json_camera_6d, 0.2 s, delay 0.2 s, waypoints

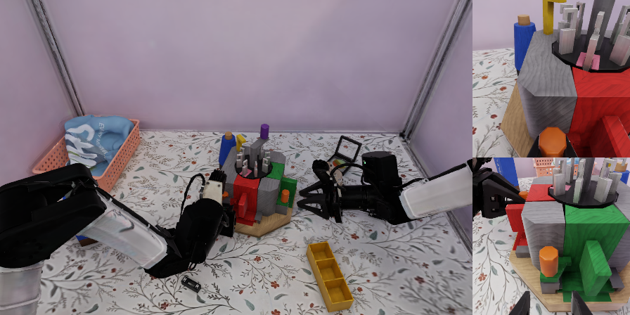R 165 100 767, -91 7 42, 29 -62 73, 35. L -30 106 774, 29 -41 86, 96 17 -24, 18. Camera 679, 0 -76 -65
{"right": {"position": [0.165, 0.100, 0.767], "rotation": [-0.308, -0.779, -0.546, 0.288, -0.623, 0.727], "gripper": 0.035}, "left": {"position": [-0.030, 0.106, 0.774], "rotation": [0.051, -0.894, -0.444, 0.955, 0.173, -0.239], "gripper": 0.018}}

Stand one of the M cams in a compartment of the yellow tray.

{"right": {"position": [0.252, 0.134, 0.777], "rotation": [-0.505, -0.746, -0.434, 0.315, -0.627, 0.712], "gripper": 0.036}, "left": {"position": [-0.041, 0.119, 0.763], "rotation": [0.064, -0.896, -0.439, 0.955, 0.183, -0.233], "gripper": 0.036}}
